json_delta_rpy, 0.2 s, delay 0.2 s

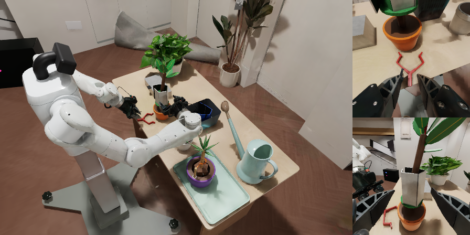R 477 21 184, -8 99 -15, 100 8 -1, 81. L 327 113 52, 56 -17 -81, -29 -96 0, 29. Camera 83 -829 1082, 31 59 -74, 89 -46 0

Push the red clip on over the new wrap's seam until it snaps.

{"right": {"position": {"x": 2.6, "y": 4.4, "z": 3.5}, "rotation": {"roll": 0.2, "pitch": -0.1, "yaw": 0.9}, "grip": 1.00}, "left": {"position": {"x": 0.3, "y": 0.9, "z": 0.0}, "rotation": {"roll": 0.1, "pitch": 0.0, "yaw": 0.1}}}
